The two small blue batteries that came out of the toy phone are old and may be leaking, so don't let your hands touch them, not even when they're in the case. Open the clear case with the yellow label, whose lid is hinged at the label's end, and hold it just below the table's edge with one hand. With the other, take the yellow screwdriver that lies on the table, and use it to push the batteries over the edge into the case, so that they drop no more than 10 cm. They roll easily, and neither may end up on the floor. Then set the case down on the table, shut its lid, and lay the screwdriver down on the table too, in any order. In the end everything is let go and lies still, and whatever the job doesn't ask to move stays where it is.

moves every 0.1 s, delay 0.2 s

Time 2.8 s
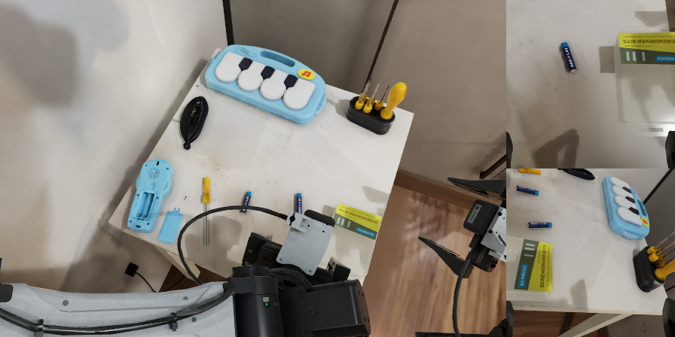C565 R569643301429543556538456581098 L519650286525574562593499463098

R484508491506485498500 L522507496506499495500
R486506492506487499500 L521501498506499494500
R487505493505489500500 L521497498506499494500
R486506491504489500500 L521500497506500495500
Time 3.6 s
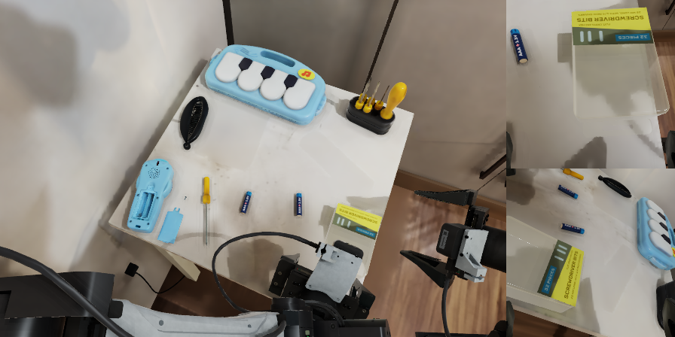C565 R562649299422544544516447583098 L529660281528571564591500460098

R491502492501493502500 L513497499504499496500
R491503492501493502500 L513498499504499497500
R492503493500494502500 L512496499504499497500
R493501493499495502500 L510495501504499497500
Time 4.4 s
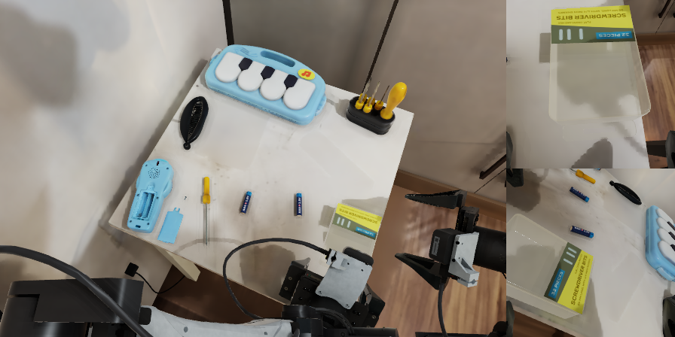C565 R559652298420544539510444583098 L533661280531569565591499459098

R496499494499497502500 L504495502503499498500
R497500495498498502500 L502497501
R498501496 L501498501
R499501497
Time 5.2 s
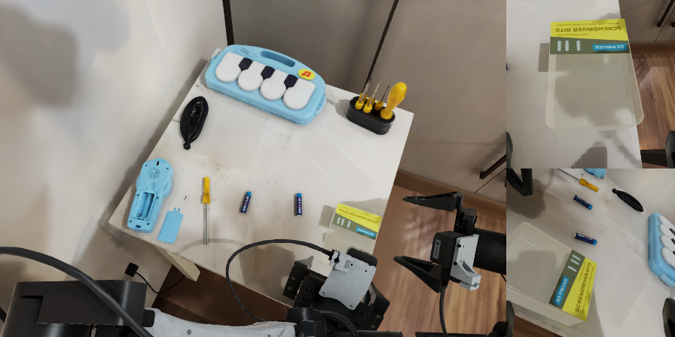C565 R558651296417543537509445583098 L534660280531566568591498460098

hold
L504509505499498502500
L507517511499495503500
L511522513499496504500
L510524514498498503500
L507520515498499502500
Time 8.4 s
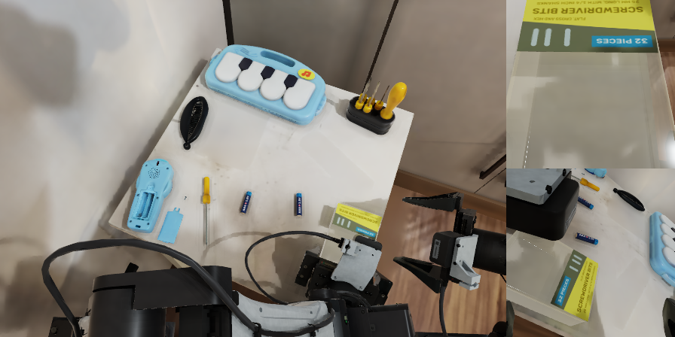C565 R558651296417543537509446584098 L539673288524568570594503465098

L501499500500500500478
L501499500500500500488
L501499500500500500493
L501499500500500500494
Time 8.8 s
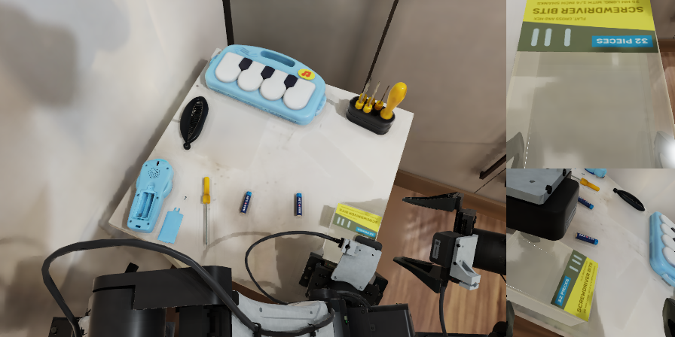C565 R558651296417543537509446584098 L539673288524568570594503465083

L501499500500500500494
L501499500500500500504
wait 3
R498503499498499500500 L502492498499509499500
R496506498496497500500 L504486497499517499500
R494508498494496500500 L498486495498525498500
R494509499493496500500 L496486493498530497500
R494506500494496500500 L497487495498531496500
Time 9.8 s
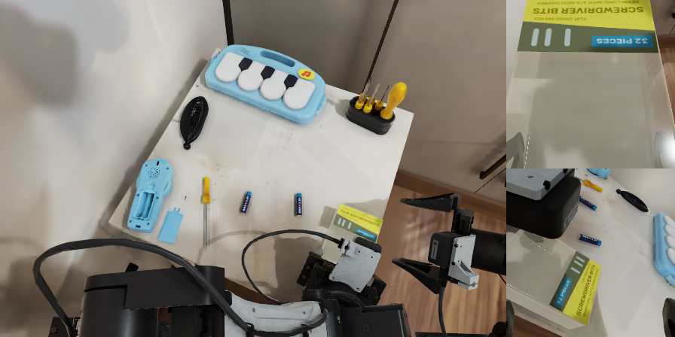C565 R557653295417544533507450586098 L537673287529569566590505456083

R495504502496496499500 L501488493499533495500
R494502503496496499500 L504488491500534495500
R494502504497496499500 L503488489500536494500
R494502503497496500500 L502489487500536494500
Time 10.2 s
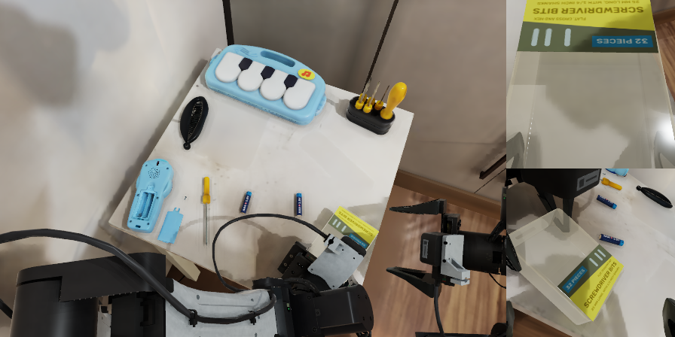C565 R555658294415547524503460591098 L531672287544571556576505435083

R494502503496496500500 L500490486500536494500
R494502503495496500500 L500491484500536494500
R494502504496496500500 L498492483500536494500
R494503503495496500500 L497492485501535494500
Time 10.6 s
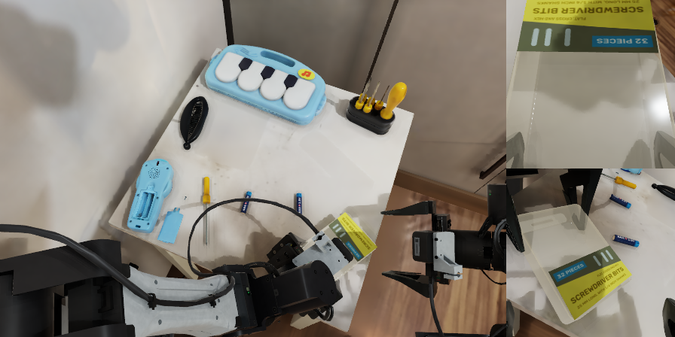C565 R553660293414549517499466594098 L527672286557571541555503417083

R494504502495496500500 L495492486501533493500
R494502503496496500500 L494498489500526495500
R495501503498496501500 L494502490499520496500
R496499503499497501500 L494505490498514498500
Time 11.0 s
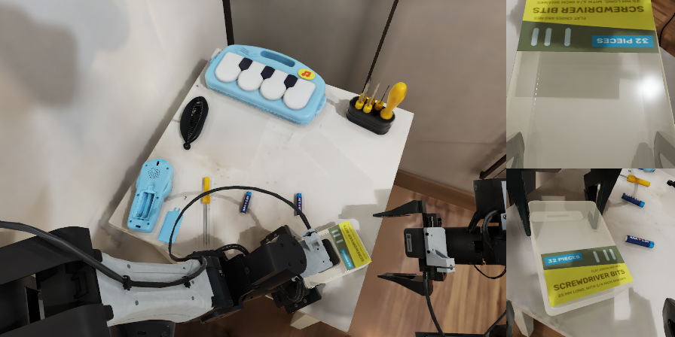C565 R551663292414550509495473596098 L523673287566570527535503406083

R497499503499498501500 L493507491497511499500
R497497503 L493509491497509500500
R497497503 L496507492497508500500
R498496503 L499505492498506499500
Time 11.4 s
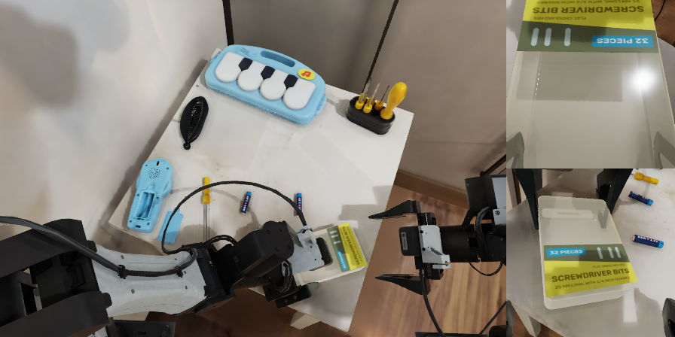C565 R550664292414551507493476597098 L522673287568570522529503404083

R498496503 L501503492498505499500
R499496503 L504501493498504499500
R499496502 L504500493498504499500
R499497502 L504500494498503499500
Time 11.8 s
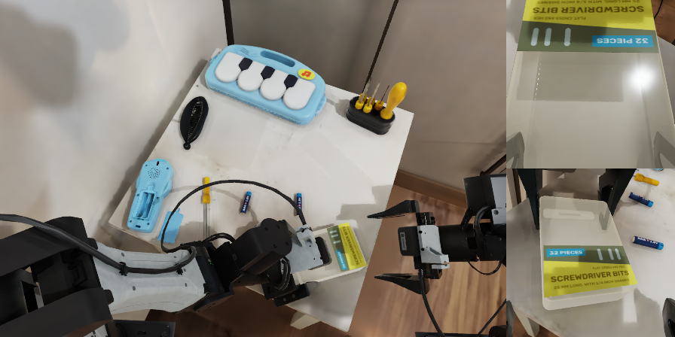C565 R550664292414551507492474596098 L522673287569569522528503404083

R499498501 L503500495498503499500
L503500495498503499516
L503500495498503499516
L504499495499503498510
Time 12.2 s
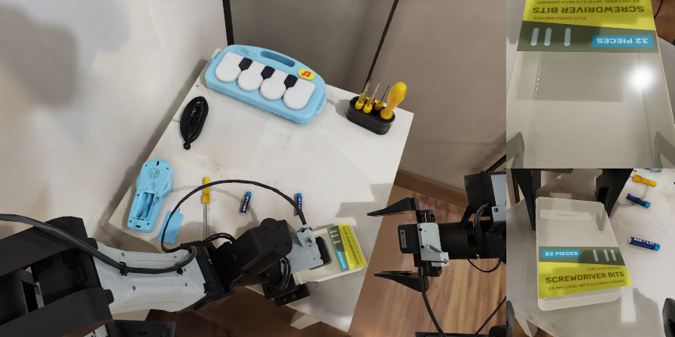C565 R550664293414551507492474596098 L522673287568570522528503404087

L505497496499503497500
L505496496499503497500
L505495497500503497500
L505495498500502497500
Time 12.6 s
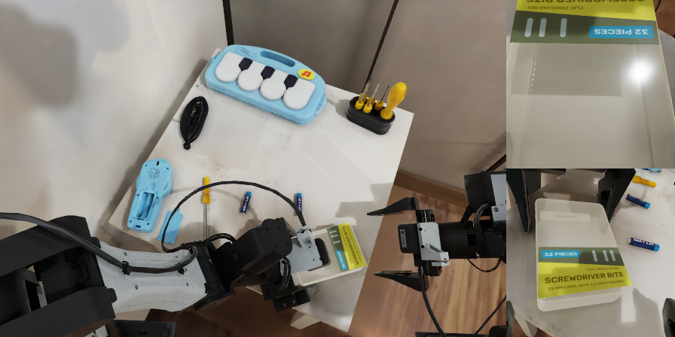C565 R549663293414550507492474596098 L522674287568571520527502404097

L504496500
L503497501
L502498501
hold
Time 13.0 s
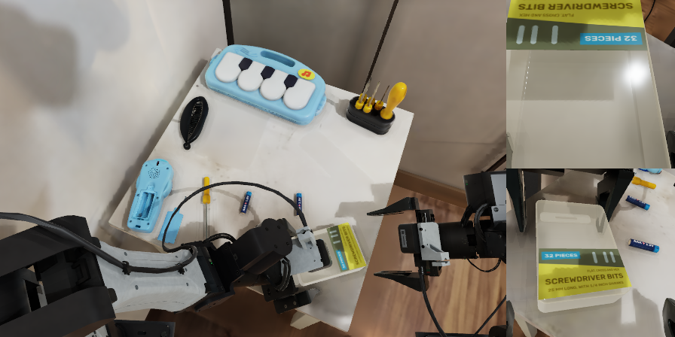C565 R549663293414550507492474596098 L523673286570569519525500403097

hold
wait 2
R497502497496497499500 L484502498499500504500
R493504495493494498500 L469504496498500508500
R494505495493494498500 L467504495497501509500
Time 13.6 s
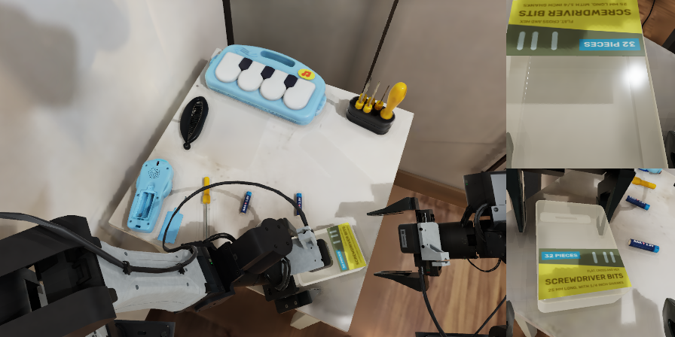C565 R549663293414550506492475596098 L523673286570569518525500403097

R493505495494494498500 L464500493498500506500
R492505496495493498500 L464499490498500504500
R489505498495492499500 L468500489498500503500
R489506500496493499500 L477499493
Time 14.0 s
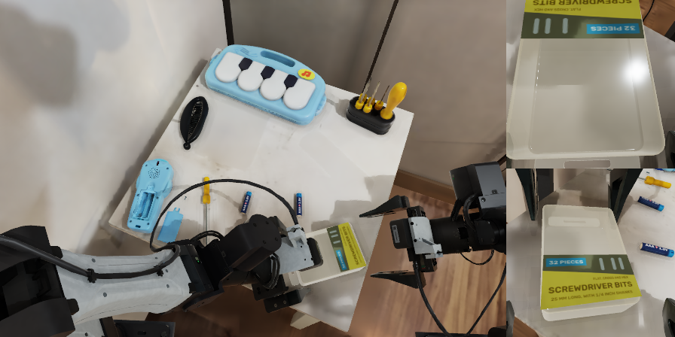C565 R546664292414551496485483597098 L516671285569570518525501403097

R492509500495495499500 L487504497498500503460
R493510500495496499500 L492509497498500505460
R494511500494496499500 L495507498498500504460
R494511500494496499500 L498505500499499502479
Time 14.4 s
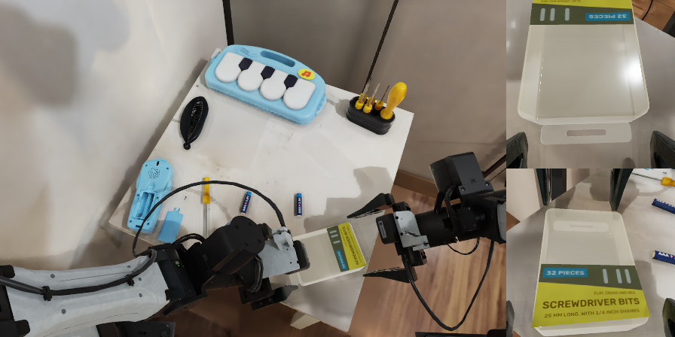C565 R543667293415552487479489597098 L513669284569570518525501403058

R495513499494496498500 L503501502500499501489
R496514497494497498500 L506499503501499499500
R498511496495498499500 L507497504
R499509496496498499500 L507499504501498500500
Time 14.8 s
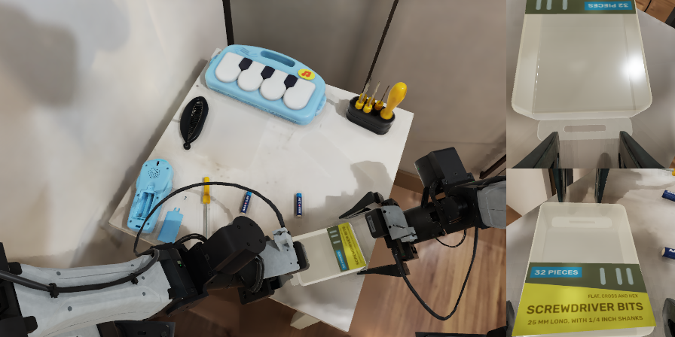C565 R541671294417552481475496597098 L513670284568571518525501403038

R499508497497498499500 L507501504
R499507497497498499500 L507504505500497502500
R499508495496498499500 L505506505500497502500
R499507495496499499500 L505504505500497502500
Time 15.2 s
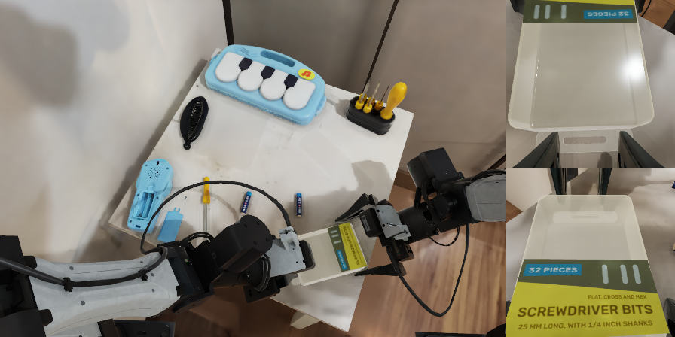C565 R540674294417552478474500597098 L515671285568571517524501403038

R499505497498499500500 L503501504500497501500
R500503499501499500500 L502499504
L500499503
L499500502
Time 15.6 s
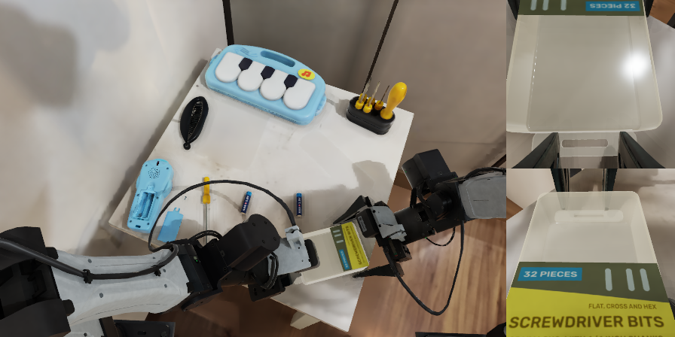C565 R540675293418552476473502596098 L517672285567572517524501403038

L499500502
L499500502
L499500502
hold
hold
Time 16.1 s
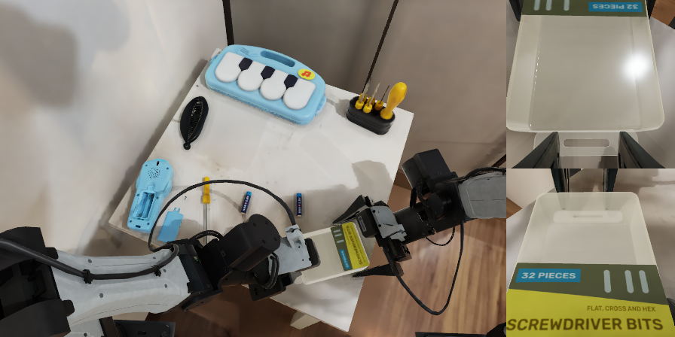C565 R540675293418552476473501596098 L517672286566573518526501403038

hold
hold
hold
hold
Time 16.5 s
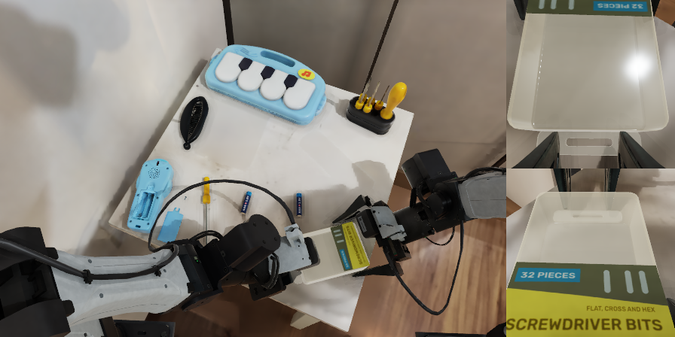C565 R540675293418552476473500596098 L516672286566573519527501404038

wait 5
R500501499499500500478
R500501499499500500478
R500500499499500500488
R500500499499500500494
R500500499499500500494
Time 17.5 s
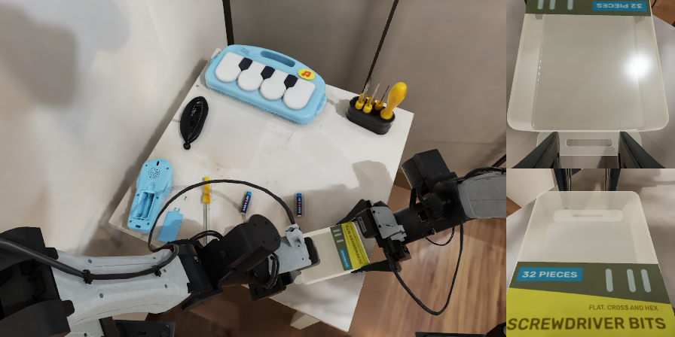C565 R540675293418552476473501596083 L516672286566573519527501404038

R500500499499500500494
R500500499499500500504
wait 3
L504498501
L507496502
L507493502
L507489502
L506486502
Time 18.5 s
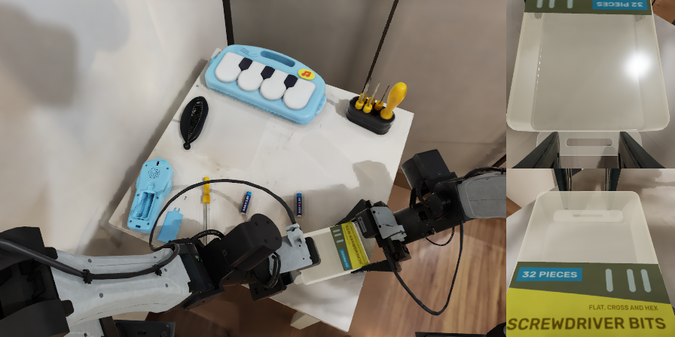C565 R540675293418552476472501596083 L516672286564574518527501404038

L506482502502500497500
L509477503502500496500
L512473504502500496500
L520464507502500496500
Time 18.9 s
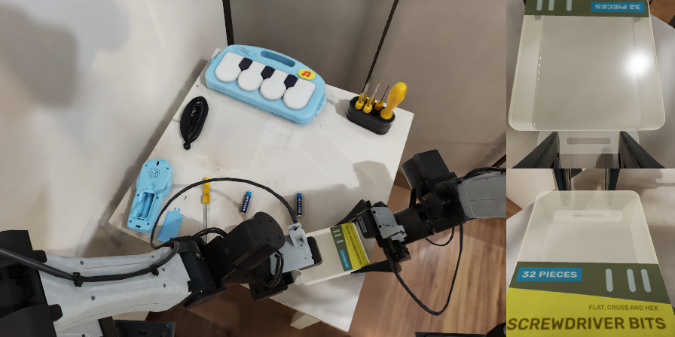C565 R540675293417551475472502596083 L516670285563575518526500403038

R500501502 L528455510502499495500
R500501502 L537446512503499493500
L547437515504500489500
L549441516504499490500
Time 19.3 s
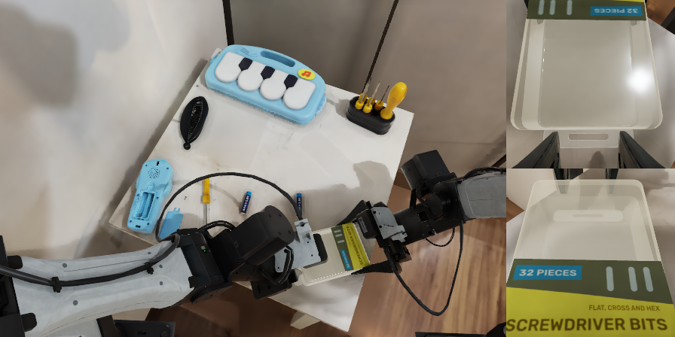C565 R540675293418551475472502596083 L519664286560579516526500403038

L536465511
L517494504497498505500
L503511501496498507500
L494517500497498507500
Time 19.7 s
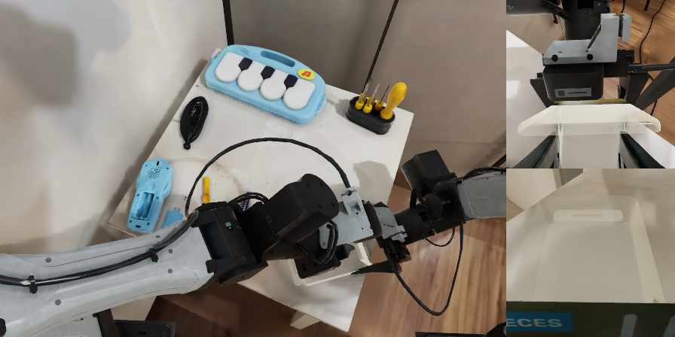C565 R540675293418551475472502596083 L537642291571568520525502403038

L494514500498498505500
L496512501498498504500
L497511501499498503500
L498510501499499503500
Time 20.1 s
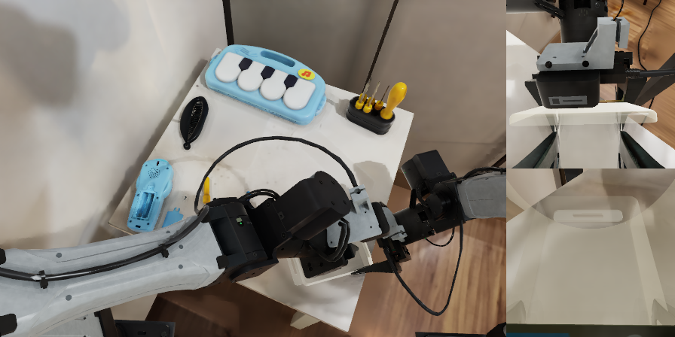C565 R539675293418551475472502596083 L536644290568571518525501403038

L498507501
L499504500
hold
hold
